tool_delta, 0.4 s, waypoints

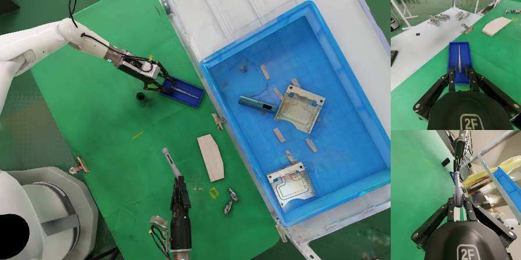R -57 1138 -114, -5 25 97, 52 -82 24, 20. L -91 1229 245, 74 60 -31, -39 0 -92, 28. Camera 1256, 0 100 6, 100 0 0

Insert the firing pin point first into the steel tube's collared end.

R500500500500500500480 L491500506500500500499
